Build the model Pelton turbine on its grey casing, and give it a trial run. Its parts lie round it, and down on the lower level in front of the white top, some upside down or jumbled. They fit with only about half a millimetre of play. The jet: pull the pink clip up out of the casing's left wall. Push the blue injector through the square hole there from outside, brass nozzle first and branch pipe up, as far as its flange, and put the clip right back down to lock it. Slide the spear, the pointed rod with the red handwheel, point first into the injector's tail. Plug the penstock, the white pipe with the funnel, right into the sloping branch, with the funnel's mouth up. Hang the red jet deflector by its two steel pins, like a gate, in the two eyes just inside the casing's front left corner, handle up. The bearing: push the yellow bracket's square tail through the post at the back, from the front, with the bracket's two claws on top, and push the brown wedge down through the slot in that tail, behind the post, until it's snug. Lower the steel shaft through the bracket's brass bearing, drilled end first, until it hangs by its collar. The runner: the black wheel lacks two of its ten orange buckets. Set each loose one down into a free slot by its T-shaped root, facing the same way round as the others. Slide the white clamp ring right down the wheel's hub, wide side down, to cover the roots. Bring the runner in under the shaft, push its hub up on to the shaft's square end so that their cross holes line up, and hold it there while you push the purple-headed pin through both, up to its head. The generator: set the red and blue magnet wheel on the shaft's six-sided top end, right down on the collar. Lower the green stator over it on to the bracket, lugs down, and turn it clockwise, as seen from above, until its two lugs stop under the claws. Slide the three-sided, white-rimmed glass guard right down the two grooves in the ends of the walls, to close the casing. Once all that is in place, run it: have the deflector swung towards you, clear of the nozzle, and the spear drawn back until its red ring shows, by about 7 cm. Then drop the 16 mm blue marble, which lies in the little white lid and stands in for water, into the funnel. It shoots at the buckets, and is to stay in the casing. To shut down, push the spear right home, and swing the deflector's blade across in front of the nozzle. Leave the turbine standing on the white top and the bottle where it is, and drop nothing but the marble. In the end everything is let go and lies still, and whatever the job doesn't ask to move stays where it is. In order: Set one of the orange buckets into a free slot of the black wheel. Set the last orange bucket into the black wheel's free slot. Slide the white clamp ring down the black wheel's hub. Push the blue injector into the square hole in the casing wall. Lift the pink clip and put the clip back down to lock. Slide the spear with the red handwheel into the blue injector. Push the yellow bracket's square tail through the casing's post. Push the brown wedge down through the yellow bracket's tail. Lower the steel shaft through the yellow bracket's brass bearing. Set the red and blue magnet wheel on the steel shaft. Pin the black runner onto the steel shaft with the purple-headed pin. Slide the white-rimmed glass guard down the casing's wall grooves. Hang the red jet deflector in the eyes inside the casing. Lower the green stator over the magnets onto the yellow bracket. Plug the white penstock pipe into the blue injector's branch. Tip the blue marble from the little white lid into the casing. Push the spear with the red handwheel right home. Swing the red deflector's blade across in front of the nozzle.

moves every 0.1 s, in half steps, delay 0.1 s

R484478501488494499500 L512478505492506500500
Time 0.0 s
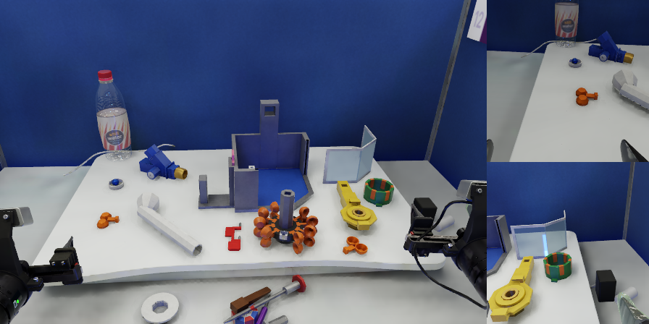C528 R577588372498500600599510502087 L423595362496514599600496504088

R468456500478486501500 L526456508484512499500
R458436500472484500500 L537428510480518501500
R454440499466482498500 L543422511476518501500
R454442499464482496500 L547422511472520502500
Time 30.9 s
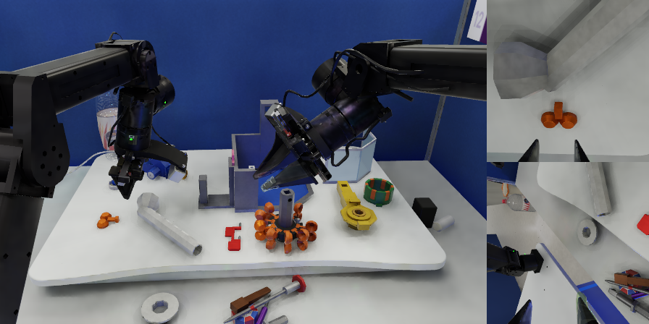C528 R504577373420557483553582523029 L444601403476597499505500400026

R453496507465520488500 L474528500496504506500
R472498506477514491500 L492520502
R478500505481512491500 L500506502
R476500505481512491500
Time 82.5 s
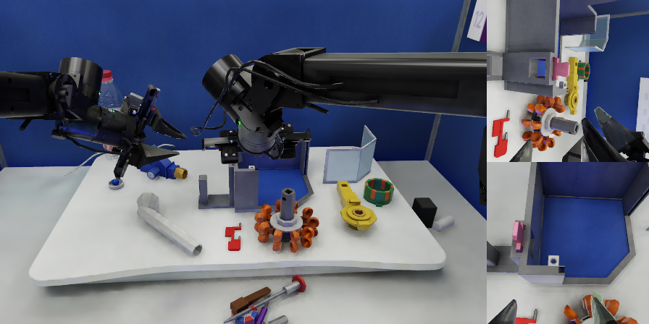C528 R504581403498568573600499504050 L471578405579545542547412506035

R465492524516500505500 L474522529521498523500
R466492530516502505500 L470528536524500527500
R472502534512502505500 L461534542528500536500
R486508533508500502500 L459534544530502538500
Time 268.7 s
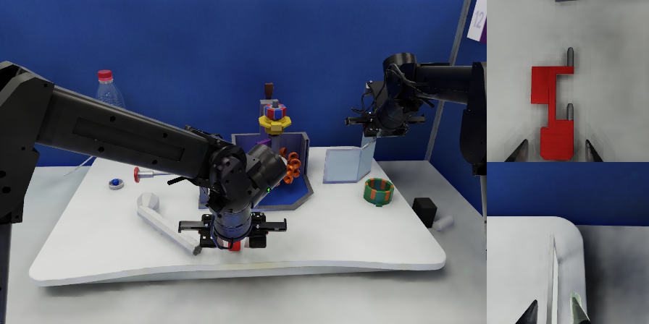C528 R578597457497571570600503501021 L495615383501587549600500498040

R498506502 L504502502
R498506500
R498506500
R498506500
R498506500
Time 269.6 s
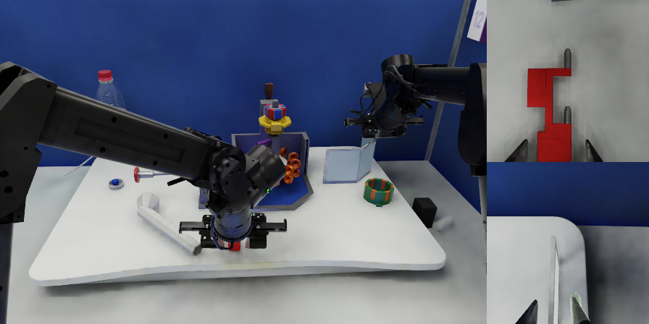C528 R577597458497571570600503502021 L495615384503587549600499497040

L500502500
L500504500
L498504500
L498504500
L498504498
L498504498
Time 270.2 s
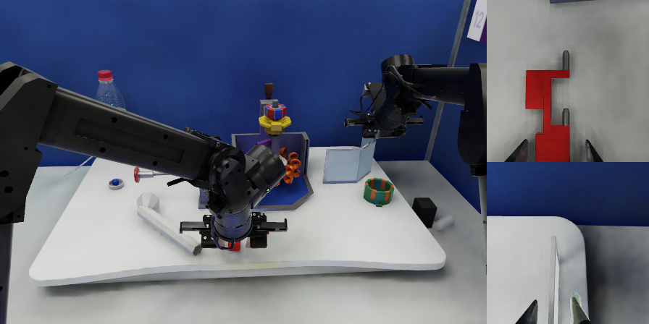C528 R577597458497571570600503502021 L495615384503587550600498497040

L498504498
L498504498
L498504498
L498504498
L498502498
R500500500498500500478 L498500498498500500460
R500500500498500500478 L498496498498500500460
R500500498500500500491 L496496498498500502476
L494496498498500502479
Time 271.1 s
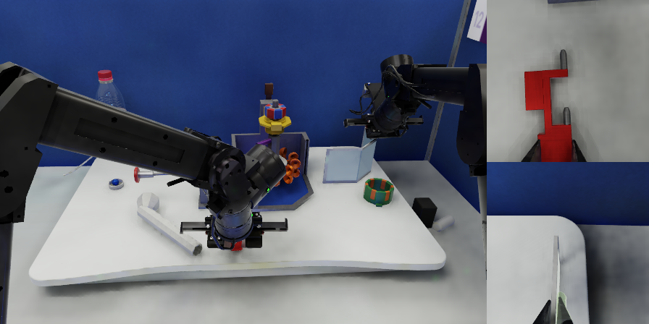C528 R577598458497572570600503501003 L496615384504587549600498497022

L496496498500500502479
L496496498500500500479
L496498500
L498496500
L498496498
hold
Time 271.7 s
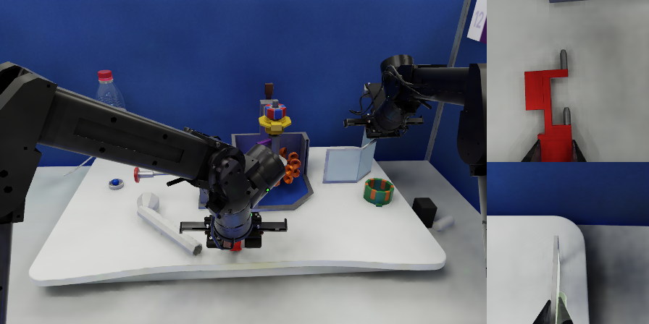C528 R577598458497571570600502501003 L495615384503587549600498497022

hold
hold
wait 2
R500474500 L502470502
R500448500 L502440502
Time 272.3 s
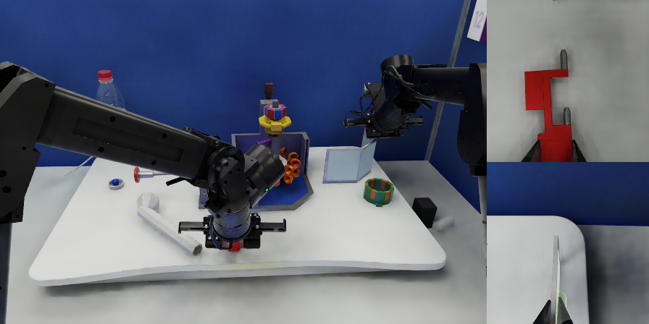C528 R577597457497572569600503501003 L495615383503588548600499497022

R487420491 L498420508505508482490
R473410478500498502497 L492420508508516470490
R460422464496496504497 L493438510510520471490
R454428459498494504497 L499454512512520473490
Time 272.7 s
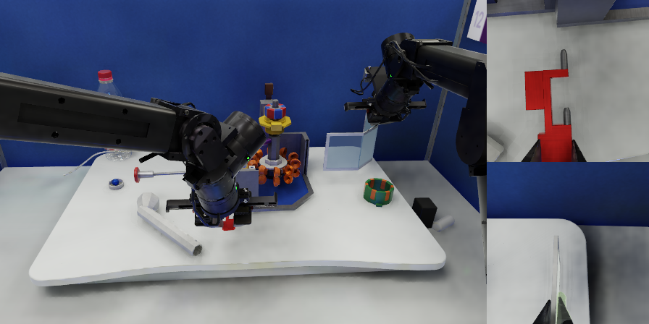C528 R575586454497574567600503502003 L492602384515586549599488491022

R458440461498496504497 L505464510511520477490
R458444463498496504497 L503464512515518477490
R456442461500496504497 L503462512518518475490
R458444461500496502497 L503464512519518477490
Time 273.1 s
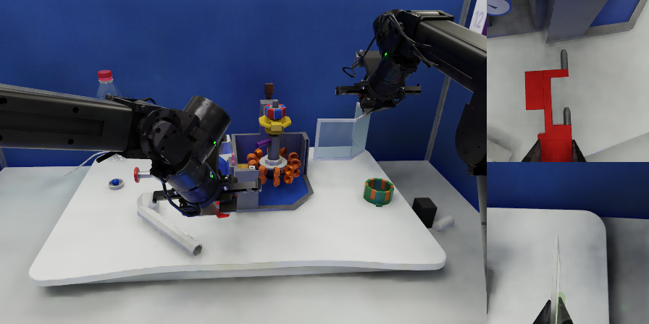C528 R565576445492577563600505506003 L490596384534579552594474478022

R454444463 L503462514521518479490
R450448463500498502497 L503460514523518479490
R452452465 L503460514523518479490
R448458471504502500497 L503460512527518482490
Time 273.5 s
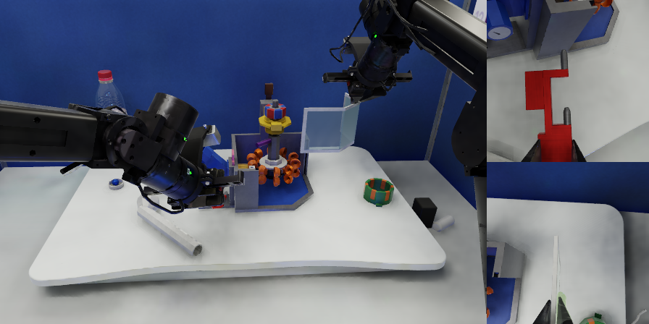C528 R556569439490578562599506509003 L488592385546570555589468468022

R441464474508504496497 L503458512529520482490
R447466479510504497497 L503460512527518484490
R447474485514508499497 L503456512531518484490
R446484491516512499497 L499452512537520484490
